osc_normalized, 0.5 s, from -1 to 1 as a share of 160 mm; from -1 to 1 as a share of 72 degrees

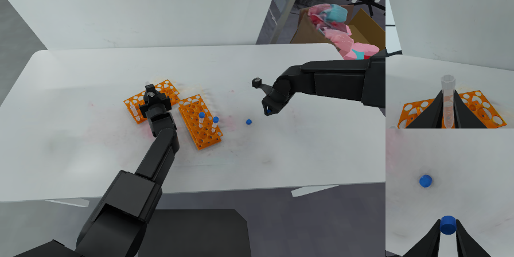R 604 -277 81, 1 -2 -100, 70 -72 2, 20. L 644 173 155, 93 37 1, 37 -93 1, 13. Base. Camera 221 24 623, 49 -1 -87, 0 -100 1

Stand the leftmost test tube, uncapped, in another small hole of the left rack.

[0.013, -0.010, -0.088, 0.004, -0.004, -0.035, 1.00, 0.005, -0.011, -0.043, 0.004, -0.005, -0.007, 1.00, 0.000, 0.000, 0.000]
